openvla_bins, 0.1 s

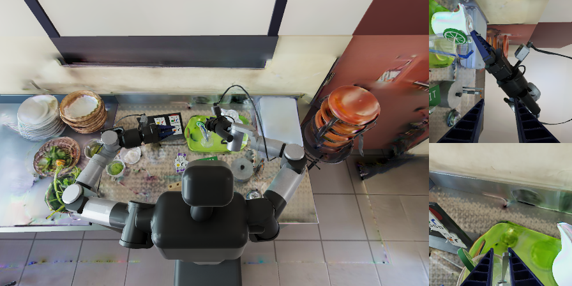R -31 -135 1307, -47 -43 77, 88 -32 36, 20. L -199 -64 1152, 91 -27 33, 15 -51 -84, 39. Camera 1309, 2 -47 -88

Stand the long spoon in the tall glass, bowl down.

133 132 120 128 129 128 52 128 128 128 128 128 128 98
